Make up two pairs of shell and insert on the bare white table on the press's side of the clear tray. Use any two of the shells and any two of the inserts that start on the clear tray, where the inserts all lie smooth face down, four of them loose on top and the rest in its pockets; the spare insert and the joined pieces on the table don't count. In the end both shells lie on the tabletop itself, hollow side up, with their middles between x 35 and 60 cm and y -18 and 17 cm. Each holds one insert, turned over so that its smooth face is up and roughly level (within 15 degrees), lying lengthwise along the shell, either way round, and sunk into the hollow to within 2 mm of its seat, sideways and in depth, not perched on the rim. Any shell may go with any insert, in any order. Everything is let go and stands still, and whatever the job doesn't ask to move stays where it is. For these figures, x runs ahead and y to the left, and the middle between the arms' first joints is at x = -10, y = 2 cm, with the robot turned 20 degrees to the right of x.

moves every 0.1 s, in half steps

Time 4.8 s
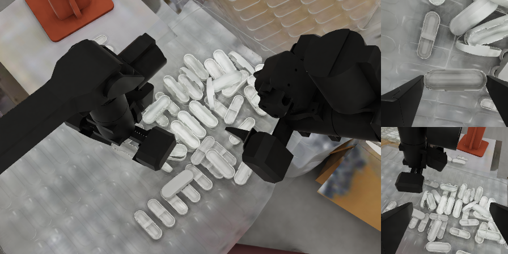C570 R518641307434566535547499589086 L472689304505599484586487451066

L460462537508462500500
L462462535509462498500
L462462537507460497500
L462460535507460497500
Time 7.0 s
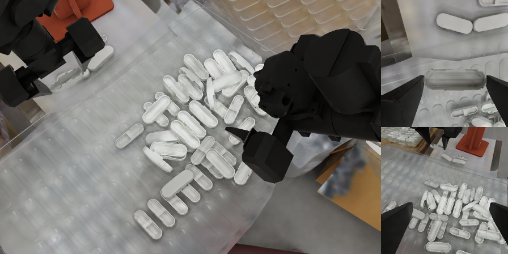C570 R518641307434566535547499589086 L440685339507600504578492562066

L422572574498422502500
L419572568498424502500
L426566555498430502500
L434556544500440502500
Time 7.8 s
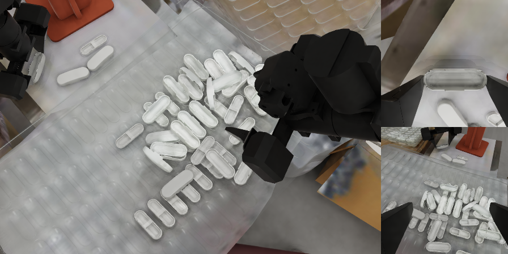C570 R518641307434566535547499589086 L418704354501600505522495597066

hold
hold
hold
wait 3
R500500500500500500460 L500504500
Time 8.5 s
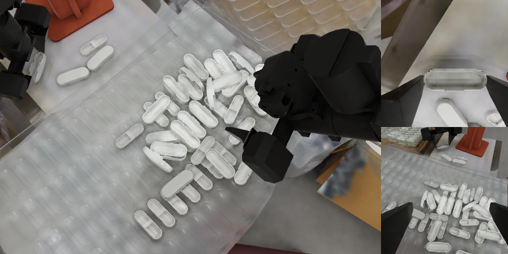C570 R518641307434566535547499589079 L418704354501600506522494597066

R500500500500500500460 L500508500
R500500500500500500460 L500508500
R500500500500500500476 L500506500
L500506500
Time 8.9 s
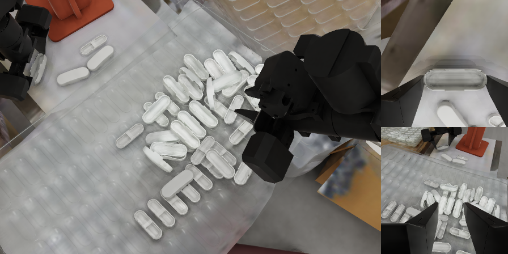C570 R518641307434566535547499589027 L418705354501600506522494597066

L500506500
L500510500
L500510500
L500510500
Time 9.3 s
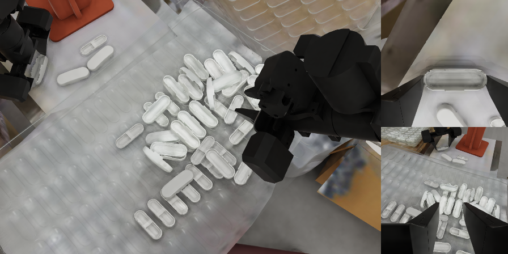C570 R518641307434566535547499589026 L418707354501600506522494597066

L500510500
L500500500
L500500500
hold
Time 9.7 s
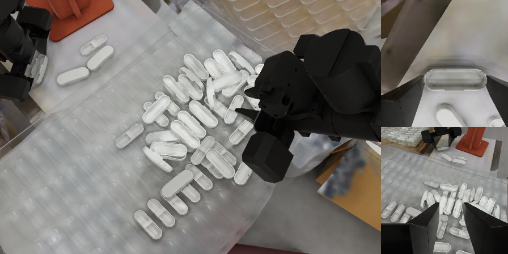C570 R518641307434566535547499589026 L418707354501600506522494597066

hold
L500504498500500500515
L500504498500500500515
L500502498500500500509
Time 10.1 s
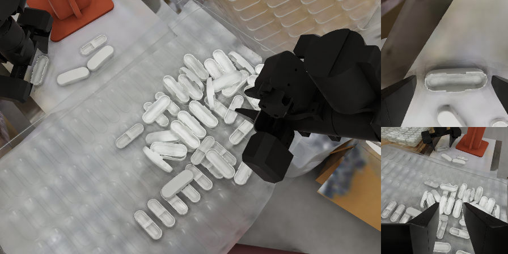C570 R518641307434566535547499589026 L418708354501600506522494597082

hold
hold
hold
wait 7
L504484499500504500500
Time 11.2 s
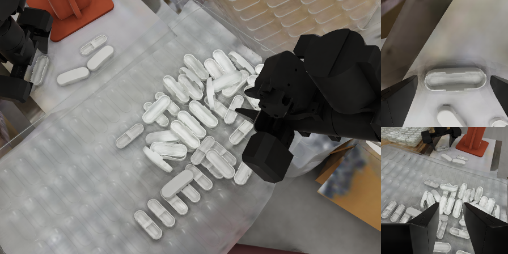C570 R518641307434566535547499589026 L418707354501600506522494597081

L507466497500508500500
L520458492502520500460
L531460488502530502460
L538468485502536502465
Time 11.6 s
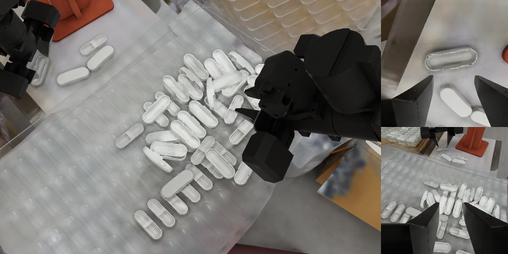C570 R518641307434566535547499588026 L423700353501600507537493593035

L542468486504538503487
L540470481504538503508
L540470483504538503500
L538470481502538502500
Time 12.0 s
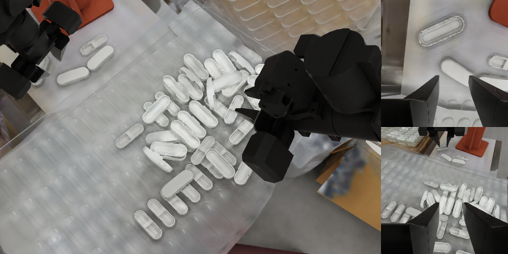C570 R518641307434566535547499588026 L432694349502600508560492579032

L538470483504538503500
L533474486504532501500
L527480489502526500500
L511490494500512500500
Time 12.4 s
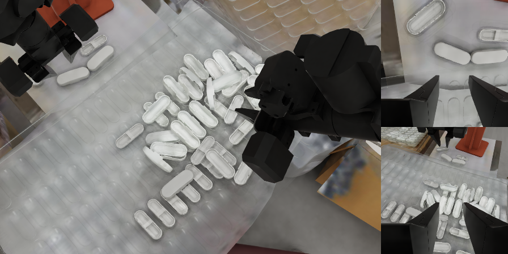C570 R518641307434566535547499588026 L438689347503600509574491566032

L504496499
hold
hold
hold
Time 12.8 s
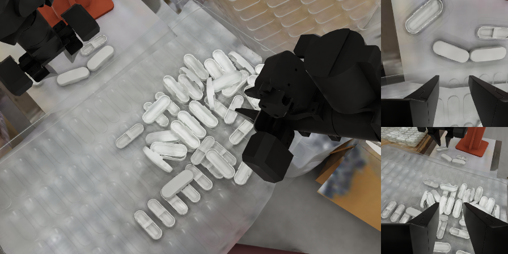C570 R518641307434566535547499588026 L438689347504600509576491565032

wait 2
L504500501502504500500
L515502497502514502500
L532502492502530502500
L549502489504544503500
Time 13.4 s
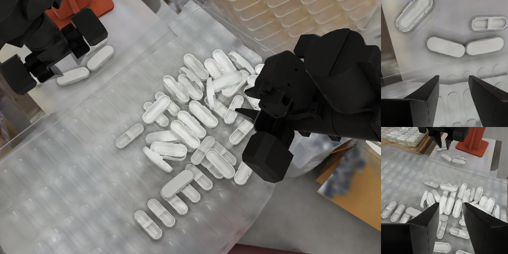C570 R518641307434566535547499588026 L443689346504599510584491554032

L560504485505556503500
L569504481507564504500
L576504474507570505500
L581504471507574505500
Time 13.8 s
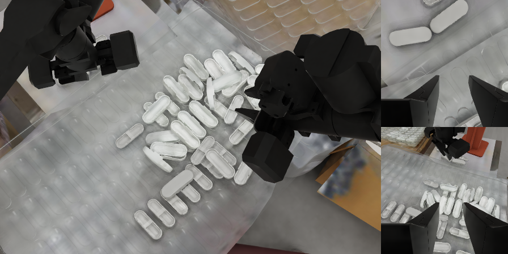C570 R518641307434566535547499588026 L457690341507599511599492512032

L582504469509576506500
L580506465509576506500
L577504462509574506500
L570504465509568506500
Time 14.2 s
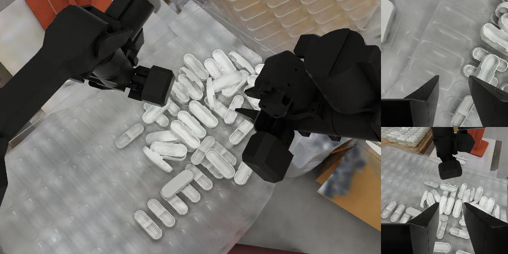C570 R518641307434566535547499588026 L473691334510599513592496461032

L562504467509560506500
L552502472507550504500
L537502477505536503500
L521502486504522503500
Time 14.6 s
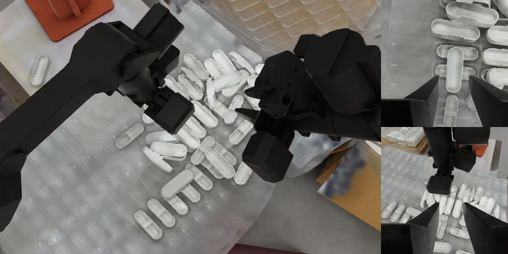C570 R518641307434566535547499588026 L483691328512598513575499434032

L507500493502510500500
hold
hold
hold
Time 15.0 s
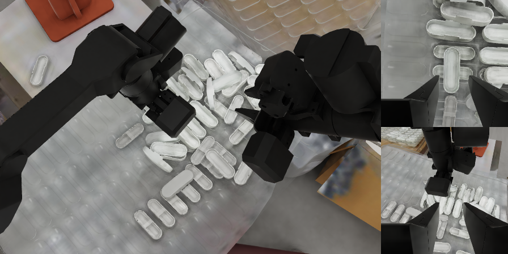C570 R518641307434566535547499588026 L483692328512598513574500432032

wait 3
L500506500498500502500
L500512500495502503500
L502518500
L500524500497502504500
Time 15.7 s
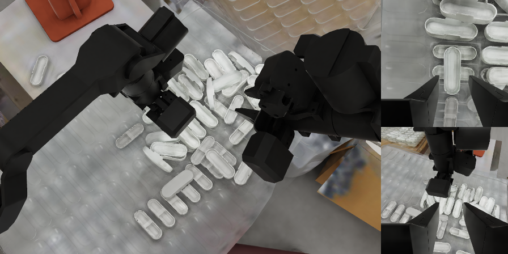C570 R518641307434566535547499588026 L483694328511599511573500432032

L500526500
L500526500
L500526500
L500524500
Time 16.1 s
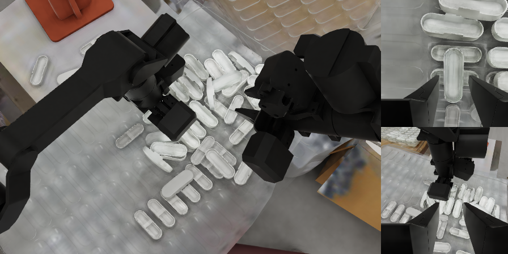C570 R518641307434566535547499588026 L483699328510599511573500431032

L500522500
L502518500
L500508500
hold
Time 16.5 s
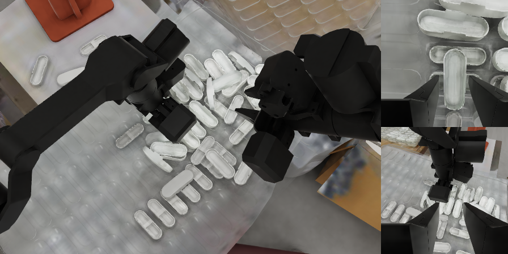C570 R518641307434566535547499588026 L483702328510599511573500431032

L498502500500500500495
L500500500500500500495
L500500500500500500495
L500498500500500500495
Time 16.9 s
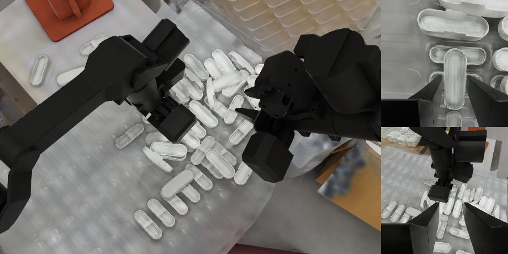C570 R518641307434566535547499588026 L483702328510599511573500431026

L500502500500500500495
L500500500500500500495
L500500500500500500495
L500500500500500500495
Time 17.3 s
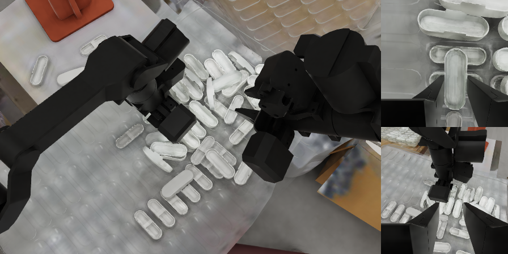C570 R518641307434566535547499588026 L483702328510599511573500431022

L494484501500498500508
L489466506
L464450515500492500500
L446442524500488498500
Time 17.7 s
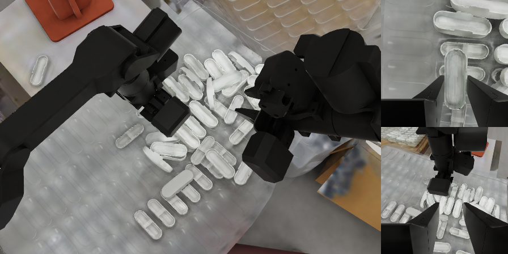C570 R518641307434566535547499588026 L478695330510599511575500434022

L431442529502486498500
L429444531502486498500
L440456525502488498500
L453466519502490498500
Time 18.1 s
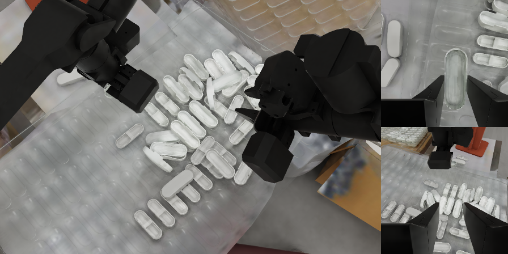C570 R518641307434566535547499588026 L466686335510599513580500441022

L480484508
L493494503
hold
hold
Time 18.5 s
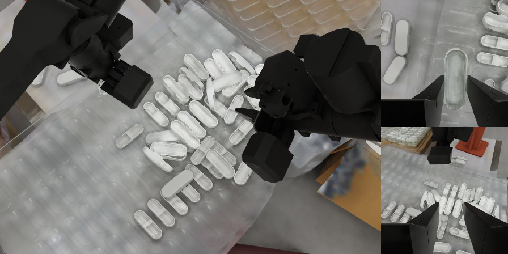C570 R518641307434566535547499588026 L464683336510598514582500442022

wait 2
L478510516500494500500
L426532557500482500500
L357562596500468500500
L299582611500458500500
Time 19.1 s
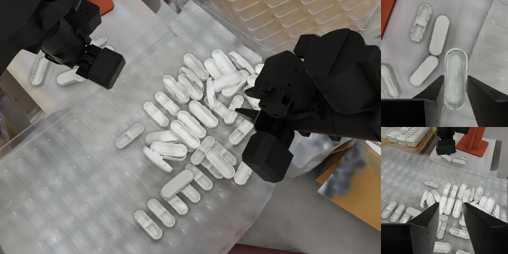C570 R518641307434566535547499588026 L450689346509598515588500452022

L280588593500456500500
L300576562500460500500
L367550531500474500500
L445522512500490500500
